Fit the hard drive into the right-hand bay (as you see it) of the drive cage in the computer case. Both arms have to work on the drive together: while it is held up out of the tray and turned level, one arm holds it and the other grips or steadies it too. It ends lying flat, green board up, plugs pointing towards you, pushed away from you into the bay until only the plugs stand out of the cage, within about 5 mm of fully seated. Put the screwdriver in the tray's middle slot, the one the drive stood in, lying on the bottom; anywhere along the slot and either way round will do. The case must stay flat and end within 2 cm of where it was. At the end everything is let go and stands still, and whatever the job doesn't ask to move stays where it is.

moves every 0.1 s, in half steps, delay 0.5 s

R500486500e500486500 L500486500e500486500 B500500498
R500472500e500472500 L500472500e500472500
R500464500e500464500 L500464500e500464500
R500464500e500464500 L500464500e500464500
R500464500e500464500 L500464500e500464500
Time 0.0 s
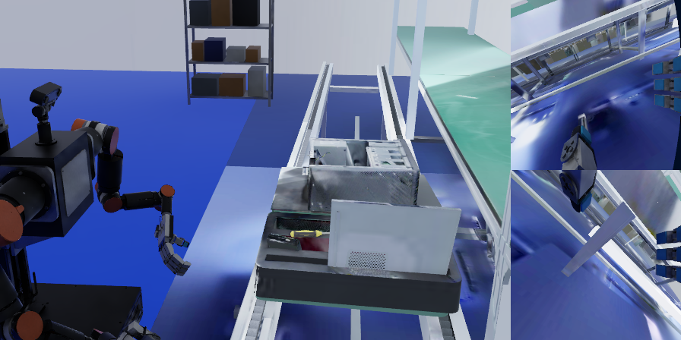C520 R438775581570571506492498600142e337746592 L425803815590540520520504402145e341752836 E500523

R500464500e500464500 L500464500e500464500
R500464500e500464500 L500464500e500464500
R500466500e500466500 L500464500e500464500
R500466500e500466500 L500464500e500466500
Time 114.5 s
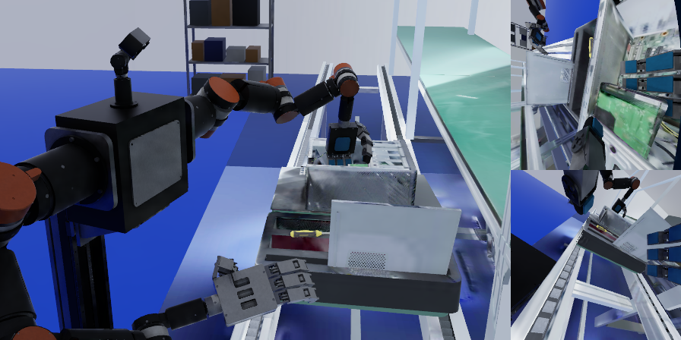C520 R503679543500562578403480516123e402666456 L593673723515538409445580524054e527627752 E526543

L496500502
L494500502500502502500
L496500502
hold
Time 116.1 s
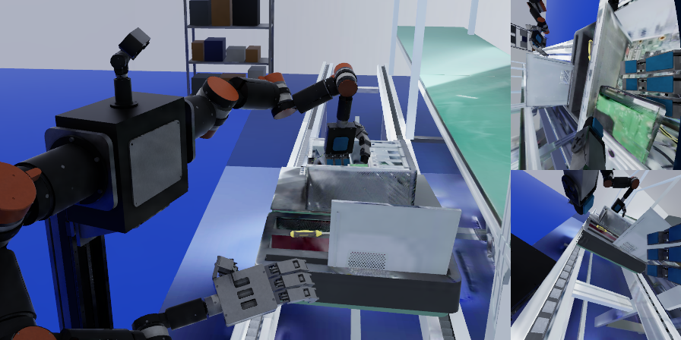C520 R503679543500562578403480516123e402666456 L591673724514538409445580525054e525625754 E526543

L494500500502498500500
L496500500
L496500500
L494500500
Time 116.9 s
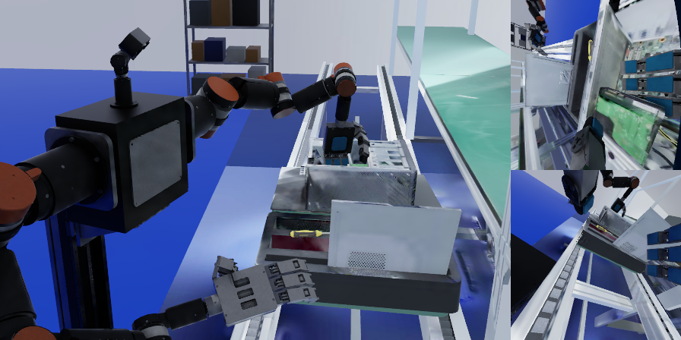C520 R503679543500562578403480516123e402666456 L590673724515539409445580525054e525625755 E526543

hold
L502498500
L504498500
L504498500
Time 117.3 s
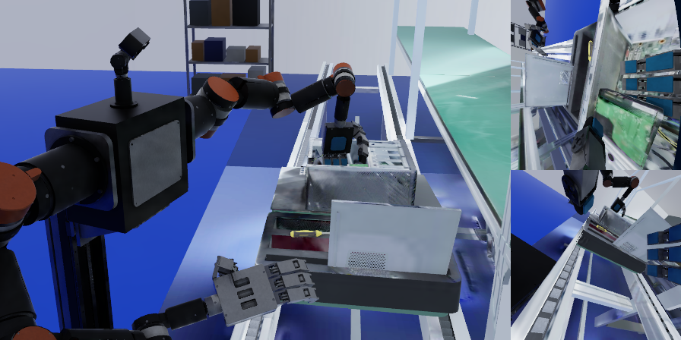C520 R503679543500562578403480516123e402666456 L589673724515539409445579525054e525625756 E526543

L504498500
L506498500
L506496498
L506496498
L504498500
L504498500
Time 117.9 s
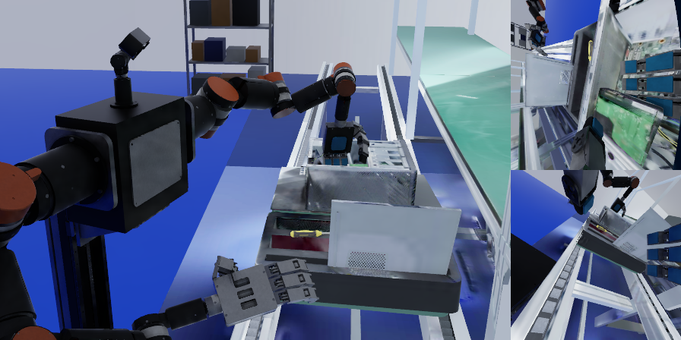C520 R503679543500562578403480516123e402666456 L590672724515539409444579525054e525625755 E526543

L504498500
L506498498
L506498498500500502500
L504498498
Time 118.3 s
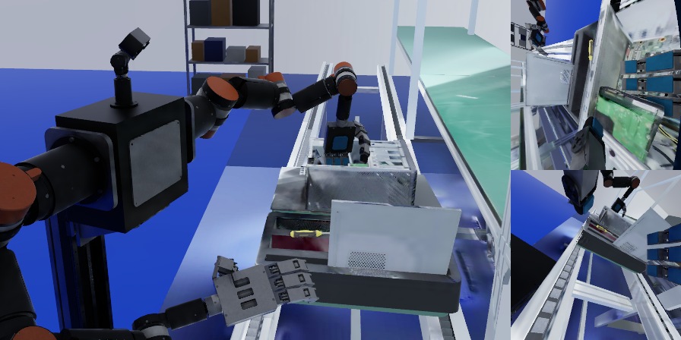C520 R503679543500562578403480516123e402666456 L591672724515539409444579525054e526625754 E526543

L506498498
L506498500
L504498500
L504498500
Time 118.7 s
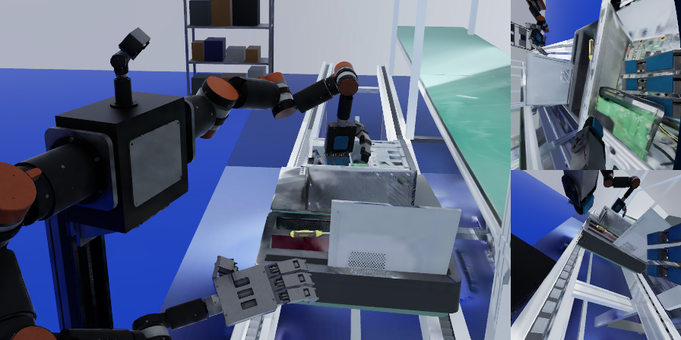C520 R503679543500562578403480516123e402666456 L592672724515539409444579525054e526625753 E526543

L504498498
L506498498
L506500500
L506500500
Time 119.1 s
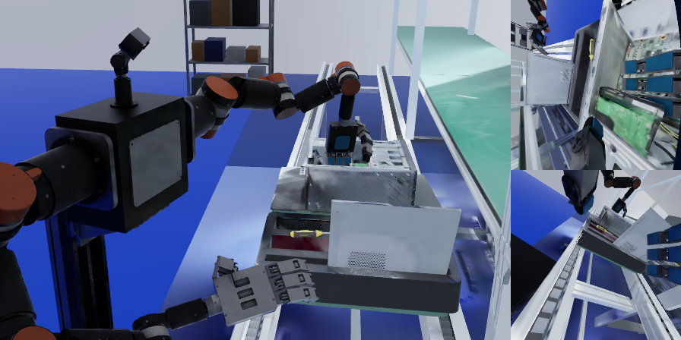C520 R503679543500562578403480516123e402666456 L593672724515539409444579525054e527624752 E526543

L504500498
L504498498
L504498500
L506500500
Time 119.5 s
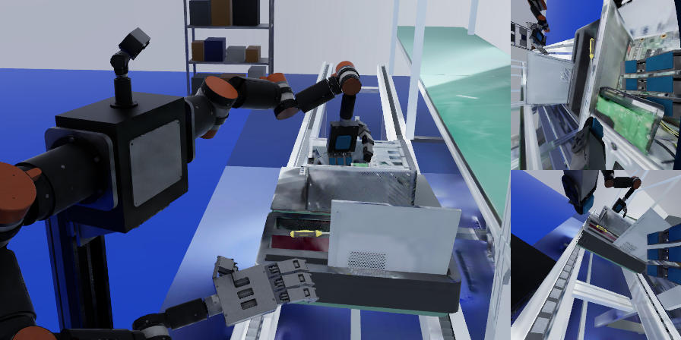C520 R503679543500562578403480516123e402666456 L594672724515539409444579525054e528624751 E526543

L506500498
L504498498
L504498498
L506500500
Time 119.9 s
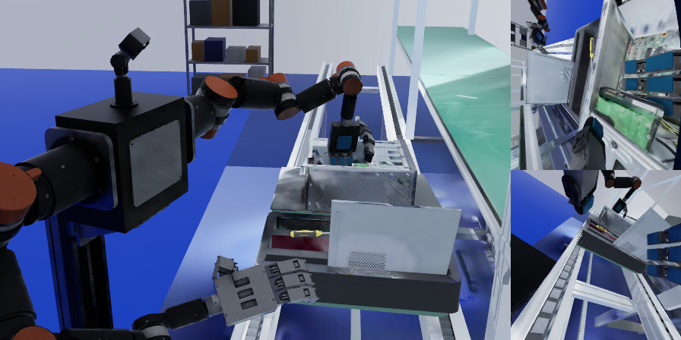C520 R503679543500562578403480516123e402666456 L595671724515539409444579525054e528624750 E526543

L506500500
L506498498
L504498498
L504500498
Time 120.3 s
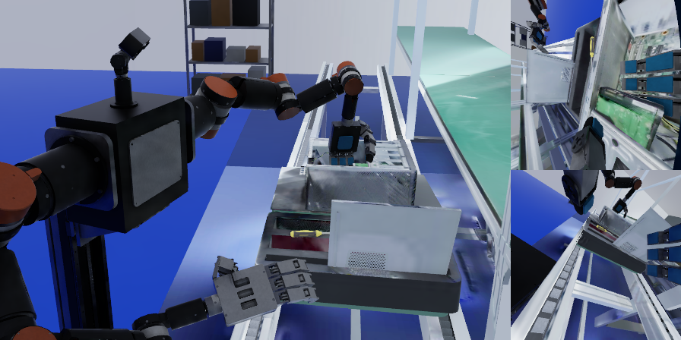C520 R503679543500562578403480516123e402666456 L596671723515539409444579525054e529624749 E526543

L504500500
L504498500
L506498498e506510488
L506500498e506510488
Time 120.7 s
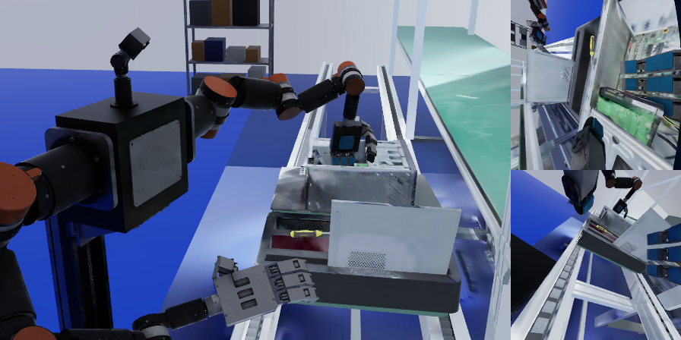C520 R503679543500562578403480516123e402666456 L597671723515539409444579525054e530624748 E526543

L506502498
L504500500
L504498498
L504498498
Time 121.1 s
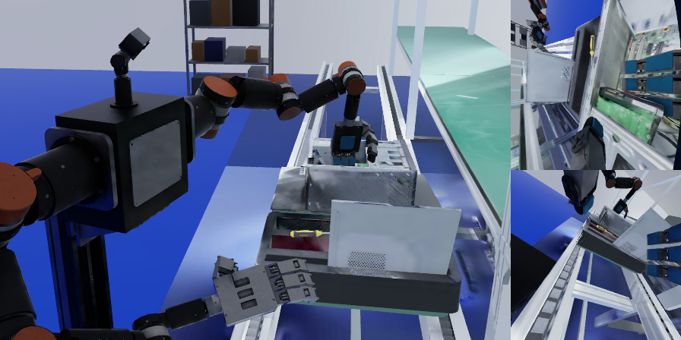C520 R503679543500562578403480516123e402666456 L598671723515539409444579525054e530624747 E526543

L506498498
L506500500
L504500500
L504498498
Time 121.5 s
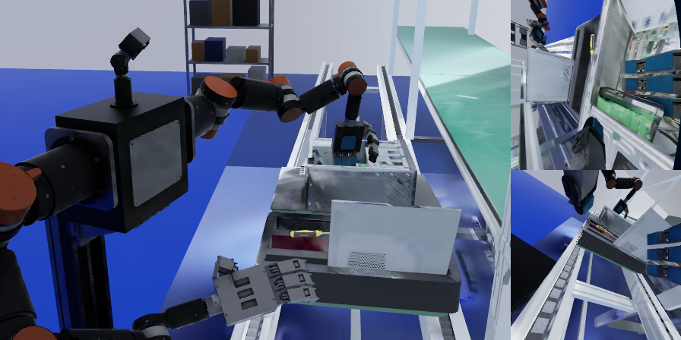C520 R503679543500562578403480516123e402666456 L598672723515539409444579525054e531625746 E526543

L506498498
L506500498e506508488
Le506510488
L504500498
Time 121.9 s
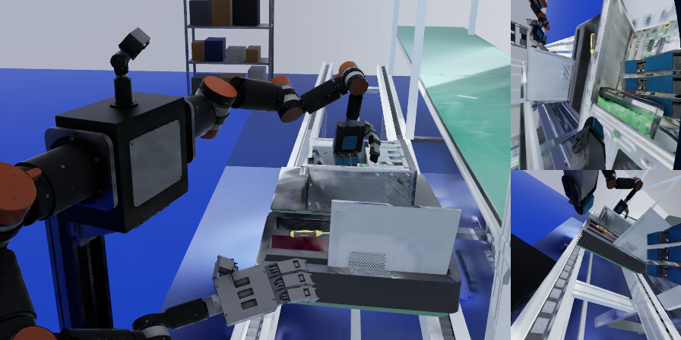C520 R503679543500562578403480516123e402666456 L600672723515539409444579525054e532625744 E526543

L504500500
L506498498
L506498498
L504498498
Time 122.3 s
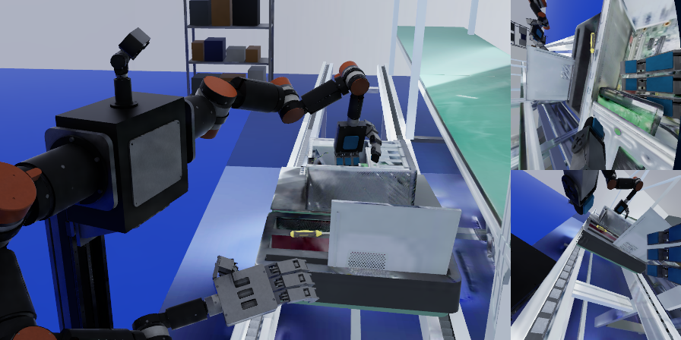C520 R503679543500562578403480516123e402666456 L600672723515539409444579525054e532625743 E526543

L504500500
L506500500
L504498498
L504498498e506508488
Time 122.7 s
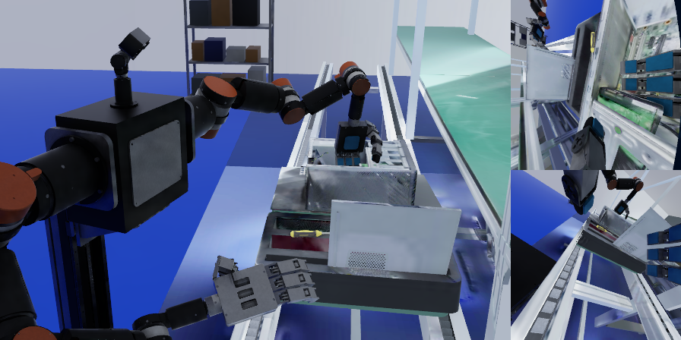C520 R503679543500562578403480516123e402666456 L601672723515539409444579525054e533625742 E526543

L504500500e506508486
L504500496
L504500498
L506500498
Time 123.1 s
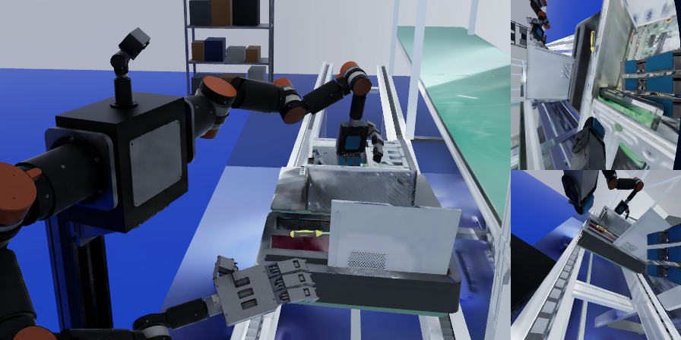C520 R503679543500562578403480516123e402666456 L602671723515539409444579525054e534625741 E526543

L506500498
L504498498
L504498500
L504498500
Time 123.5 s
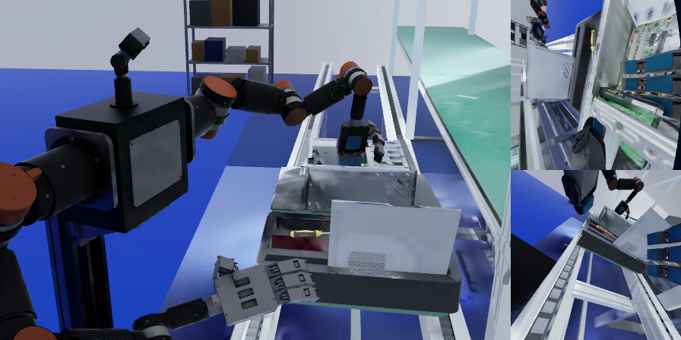C520 R503679543500562578403480516123e402666456 L603672723515539409444579525054e535626739 E526543

L504500498e506506486
L506500498e507506484
L506500498
L504498498
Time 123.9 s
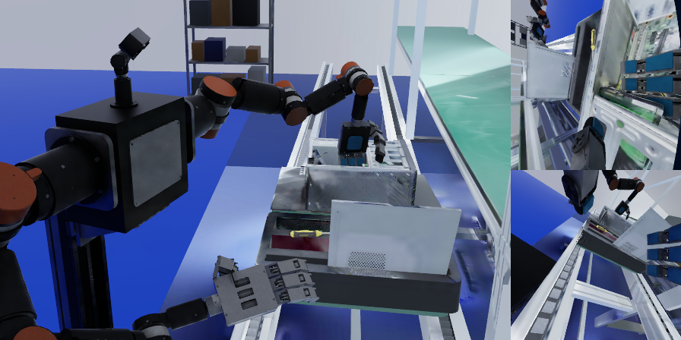C520 R503679543500562578403480516123e402666456 L604672723515539409444579525054e535625737 E526543

L504498498
L506500498
L504500498
L504498498
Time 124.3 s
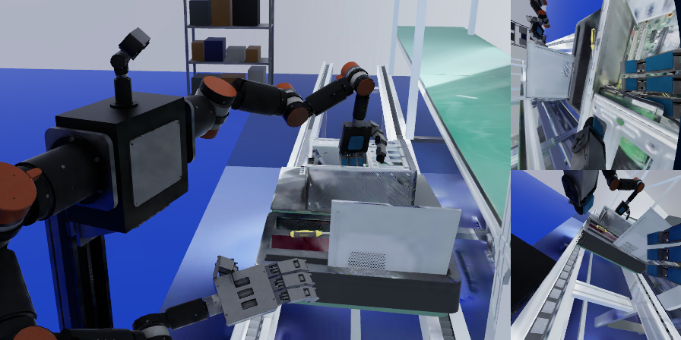C520 R503679543500562578403480516123e402666456 L605672722515539409444579525054e536625735 E526543

L506498500e507504484
L500500500
L500500500
hold
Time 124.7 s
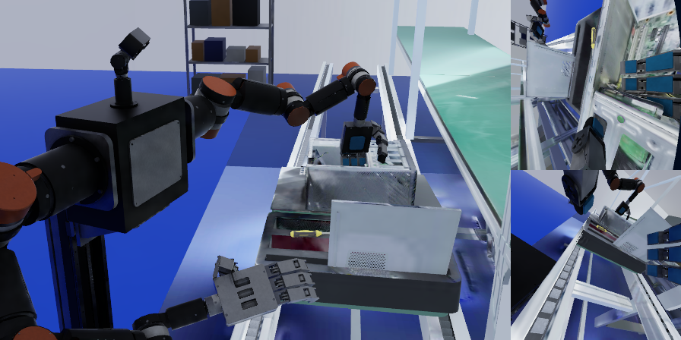C520 R503679543500562578403480516123e403666456 L606672722515539409444579525054e536625734 E526543

hold
hold
hold
L502500498502500500500
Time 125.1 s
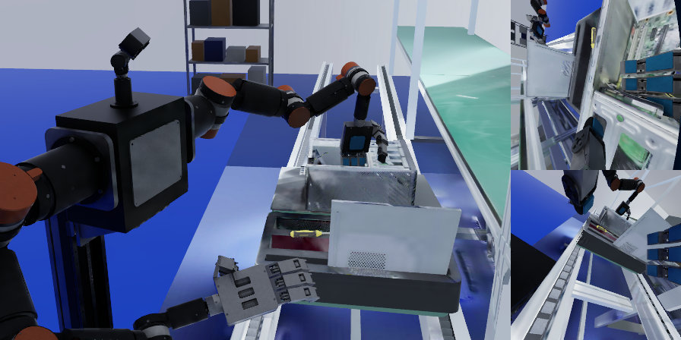C520 R503679544500562578403480515123e403666456 L606672723515539409444579525054e537626733 E526543

L504500498
L504498498502500500500
L500500500
hold
hold
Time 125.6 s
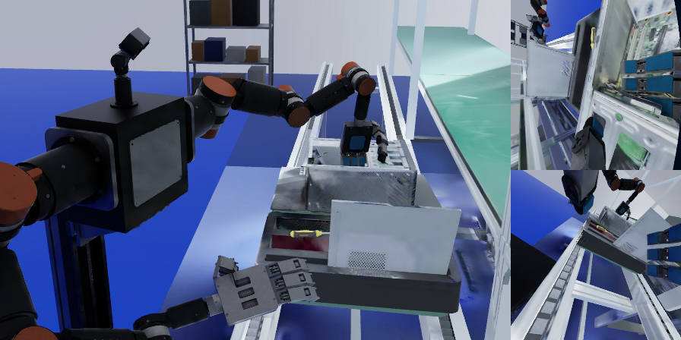C520 R503679544500562578403480515123e403666456 L606672723515540409443579525054e537625733 E526543

hold
hold
L500504500
L498510500502500498500
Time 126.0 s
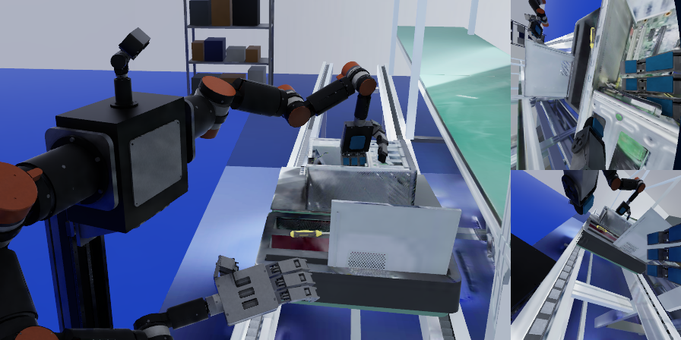C520 R503679544499562578403480515123e403666456 L606672723515540410444578526054e537625733 E526543

L490506500500500496500
L484502503496500498500
L478500505496500498500
L476500505
L474500507500502496500
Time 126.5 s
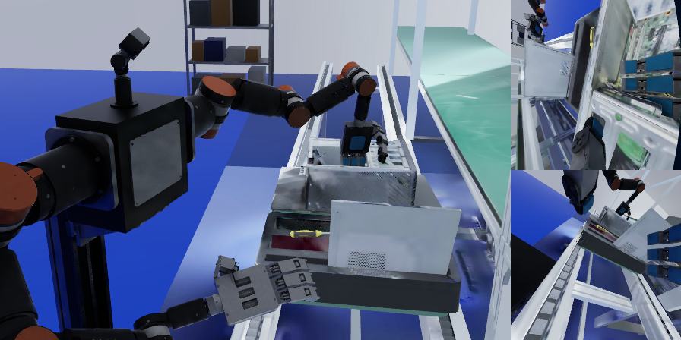C520 R503679544500562578403480515123e403666456 L606672723516540410445579526054e536627735 E526543

L472498503
L478502505
L476486509498502496500
L466470511496506492500
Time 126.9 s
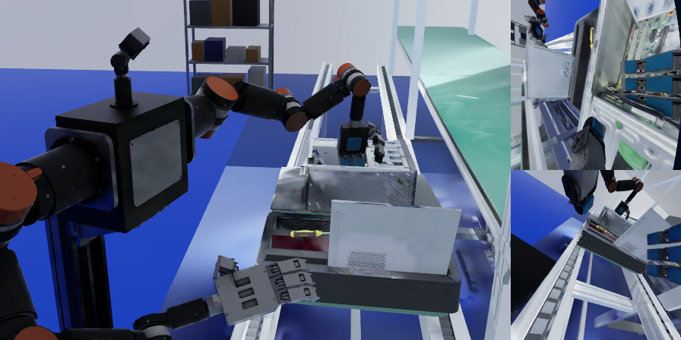C520 R503679543500562578403480516123e403666456 L602672723516538409447581524054e533632740 E526543

L465450517490506492500e470476563
L469434519482506493500e468458565
L477424517476504497500
L486420512472502497500
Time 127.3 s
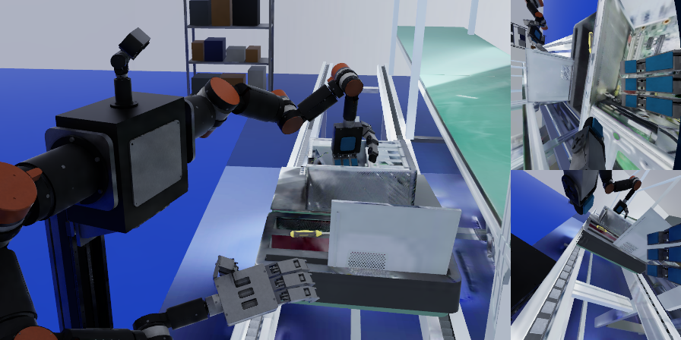C520 R503679543500562578403480516123e402666456 L596669723515536408450583524054e529633748 E526543

L492420500470500497500e487456524
L496426490470498501500e492454514
L497430472472494497500
L496434452472492491500
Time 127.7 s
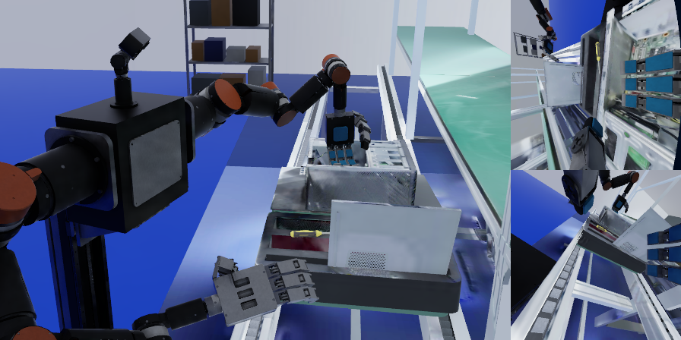C520 R503679543500562578403480516123e402666456 L591657726513523404454587515054e525629756 E526543

L495468472486496496500
L496496496e492492510
L500500500e492490510
hold
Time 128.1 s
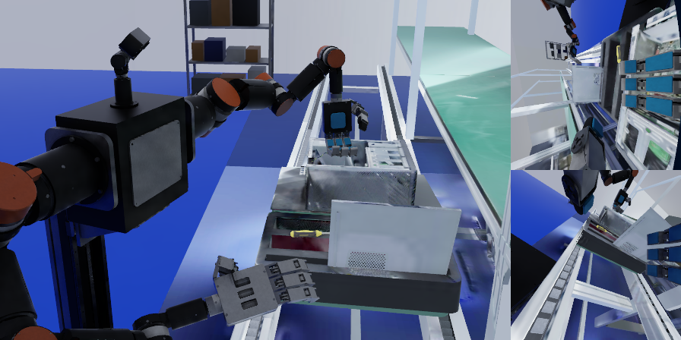C520 R503679543500562578403480516123e403666456 L589639721516498401457590491053e523622760 E526543

hold
hold
hold
hold
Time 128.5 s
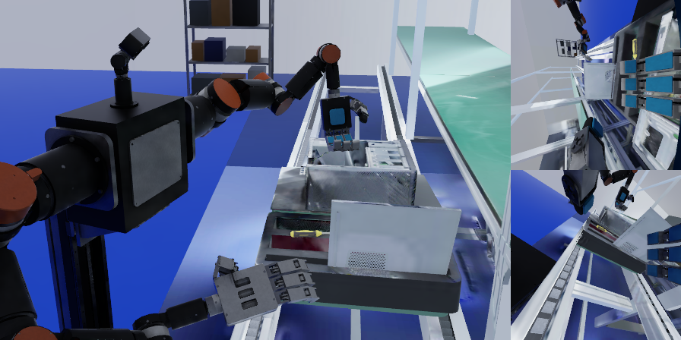C520 R503679543500562578403480516123e403666456 L589637719517494402458590487053e522622761 E526543

hold
hold
B496497500
B492495499
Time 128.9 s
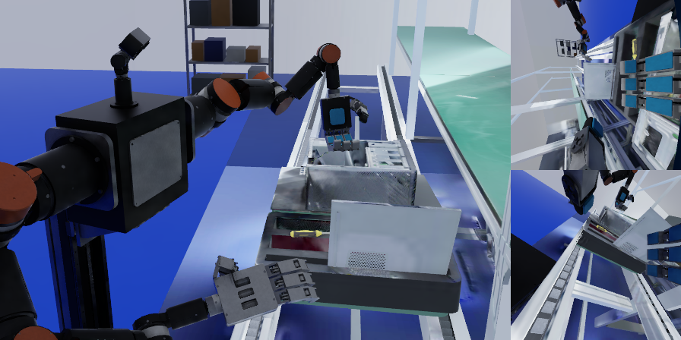C520 R503679543500562578403480516123e402666456 L589637719517494402457590487054e522622761 E526543

B488493498
B484492498
B482491497
B482490497
B482490497
B482490497
B482490496
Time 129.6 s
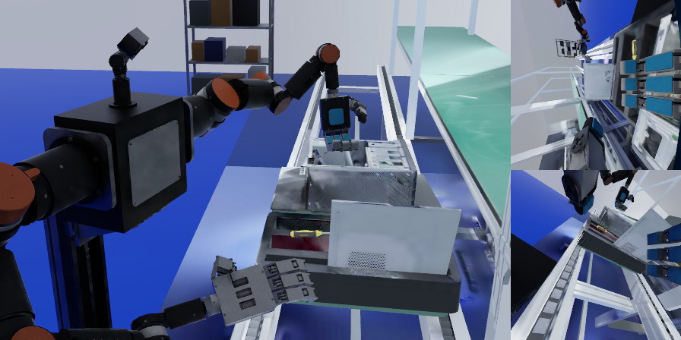C520 R501679543500562578403480516123e400666457 L587637719517494402457590487054e520621761 E526543

B482490496
B482490496
B482490497
B482490497
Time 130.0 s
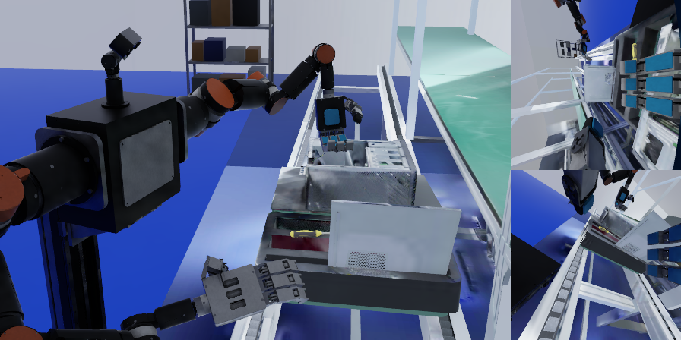C520 R496679543500562578403480516123e395666457 L583637718516494402457590488054e516621761 E526543

B482490497
B482490497
B483490497
B483490496
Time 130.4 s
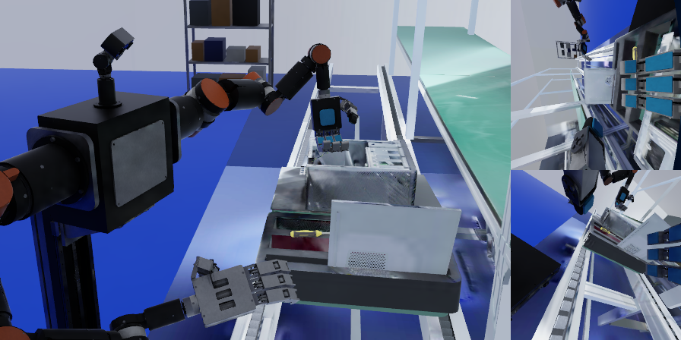C520 R491679542501562578404480517123e389666456 L578637717516494401457590488054e512621760 E526543

B483490496
B482490496
B482490496
B482490497
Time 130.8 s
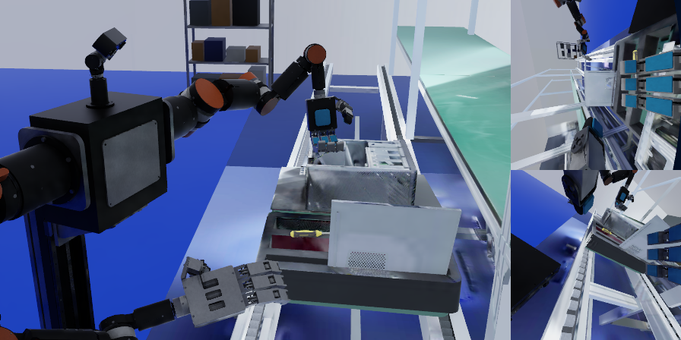C520 R485679542501562578404480517123e383666456 L574637716515494401457590488054e508621759 E526543

B482490497
B487492497
B491494498
B495496499
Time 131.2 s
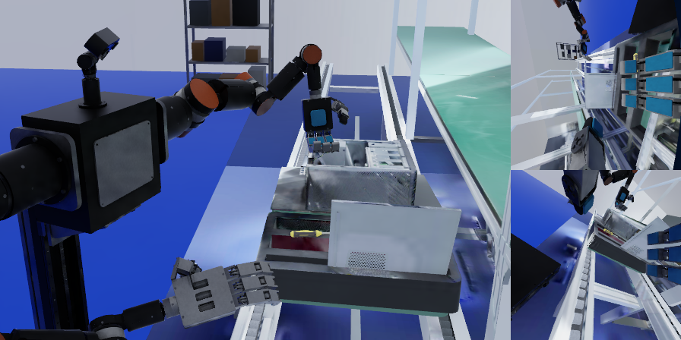C520 R480679541502562578404480518123e377666456 L570637715515494401457590488054e504621758 E526543

hold
hold
hold
hold
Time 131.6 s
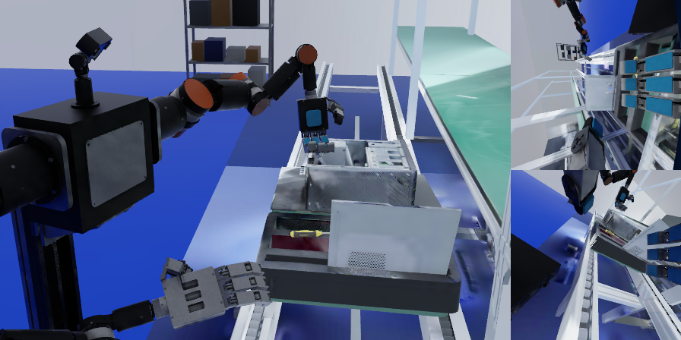C520 R476679540502562578404480518123e373666456 L566637714514494401457590489054e501621758 E526543

L494504490498492504495
L490510480496482510495
L488514480496482512500
L488512478496482512496e488496514
L488514478496482512500e484488518
L484514480498482512500
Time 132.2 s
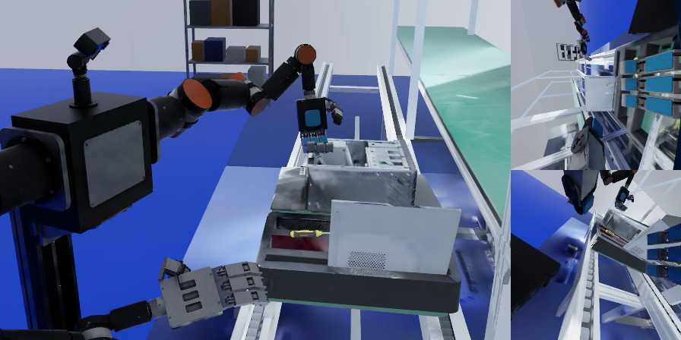C520 R475679540502562578404480518123e372666456 L565637712520493402456588485048e500622758 E526543

L486514478496482512500
L488514478496482510500
L488514478496482510500e490494508
L492508486498492506500e486478516
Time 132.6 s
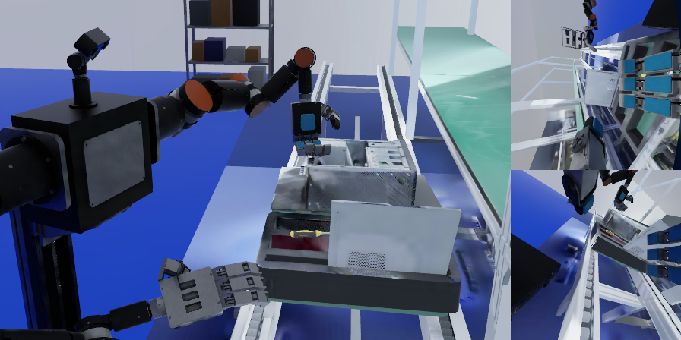C520 R475679540502562578404480518123e372666456 L563640708535493407451583475042e500624758 E526543

L490510490500490508500
L490512482496482510500
L488514478494484510500e494496504
L492508488498490506500e490484510
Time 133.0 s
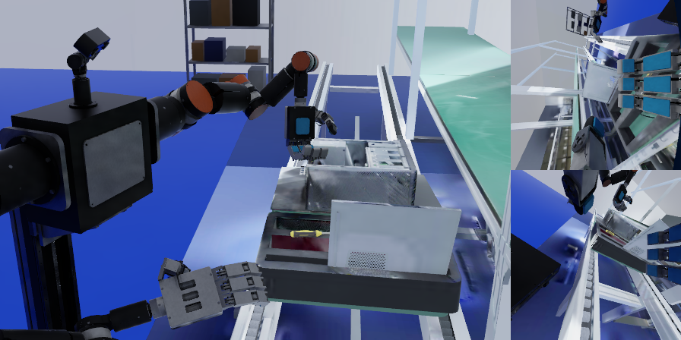C520 R475679540502562578404480519123e372666456 L561642703548493412449579466042e499625758 E526543

L492508490500490508500
L490512482496484510500
L488514476494482510500e496498504
L492512486498490506500e494490506
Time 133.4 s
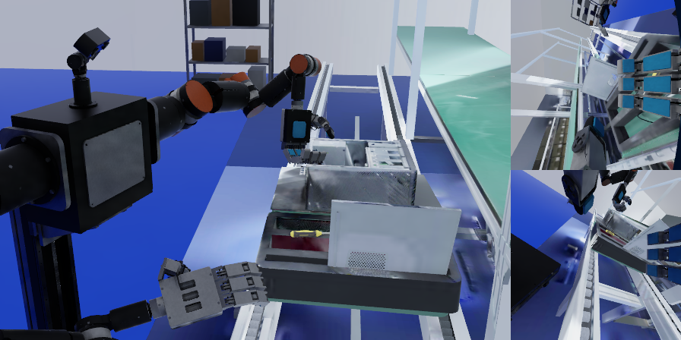C520 R475679540502562578404480519123e372666456 L559645700557494418448574458042e498624759 E526543

L492510488498490506500
L490514484496484510500
L486518480496484510500
L490514484498488508500
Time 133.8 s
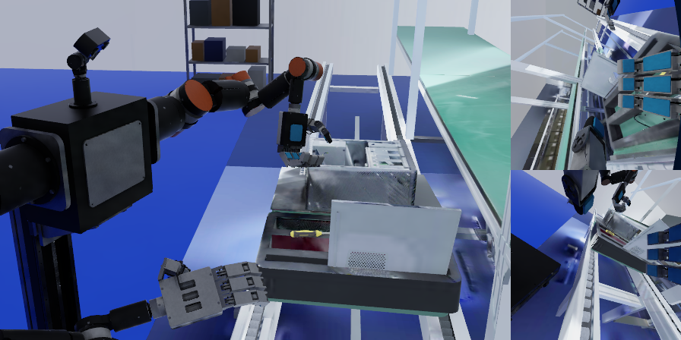C520 R475679540502562578404480518123e372666456 L557647697567497426448570450042e498624759 E526543

L492514486498490508500
L490514482496486508500e498496500
L488518480496484510500e496494502
L492514488498488508500
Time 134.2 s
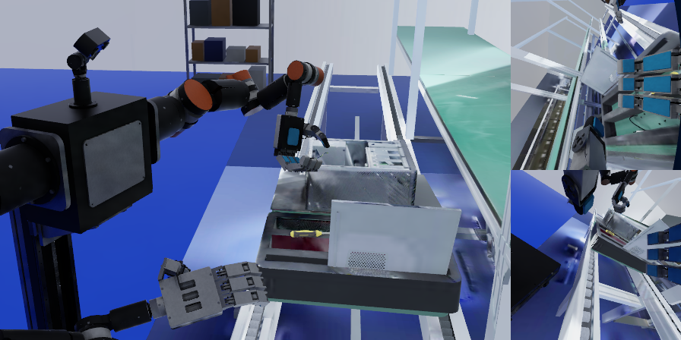C520 R475679540502562578404480518123e372666456 L555650694575499434450565443042e497624759 E526543

L492514486498488508500
L490518484496484510500
L488518480496486508500
L490516486498488508500
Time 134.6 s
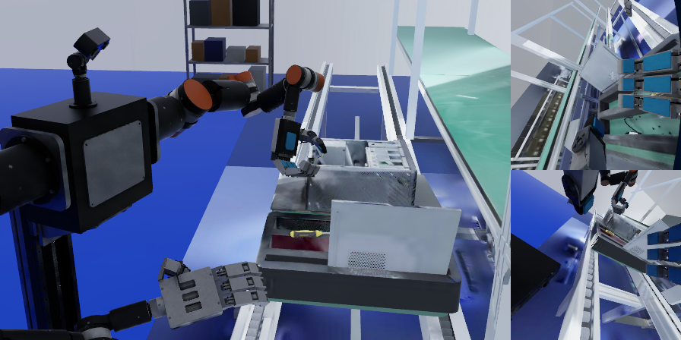C520 R475679540502562578404480518123e372666456 L553654690582504443452560436042e498625758 E526543

L492516486498488508500
L492520482496486508500
L490522482496486508500
L490520486498486508500
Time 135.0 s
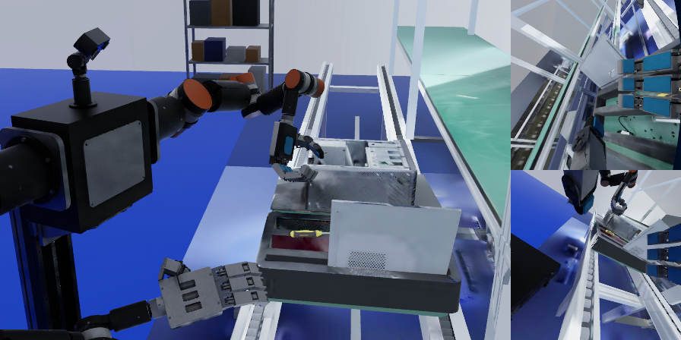C520 R475679540502562578404480518123e372666456 L551657687587508452456556429042e498627757 E526543

L490518484496486508500
L490520484496486510500
L490522484498486510500
L490520484496486508500e500502498
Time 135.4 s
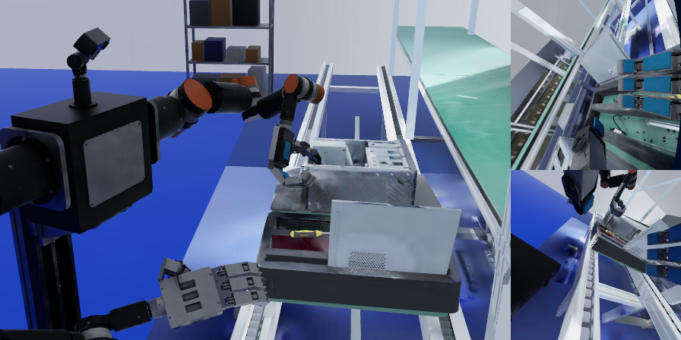C520 R475679540502562578404480518123e372666456 L550661684591512461461552424042e499630756 E526543

L490520484496488508500e498498502
L490522486498486508500
L492522484498486508500
L492522486496488508500
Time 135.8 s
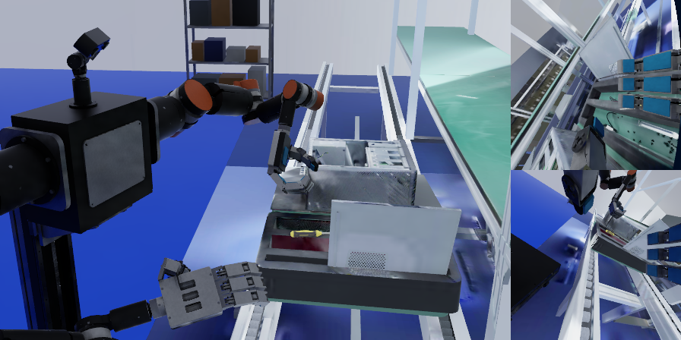C520 R475679540502562578404480518123e372666456 L548665681594518471466547419042e499632755 E526543

L494514490498492506500
L494516492498492506500
L492518486496488506500
L490522486498486508500
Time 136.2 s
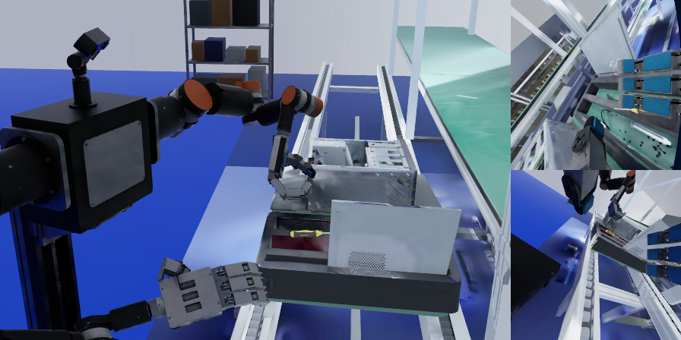C520 R475679540502562578404480518123e372666456 L546670678595523481473544414042e500633754 E526543

L492524486498486508500
L494516490498492506500e500496500
L494516490498492506500e500494502
L494518488498488508500
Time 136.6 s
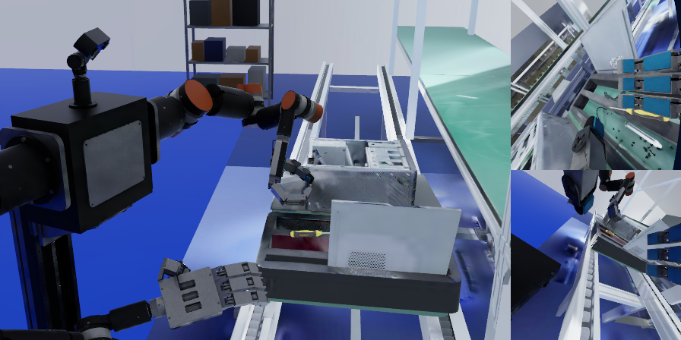C520 R475679540502562578404480519123e372666456 L544674675595528490479540411042e500636752 E526543

L492522486496486508500
L492524486496486508500
L492518490498492506500
L494514490498492504500
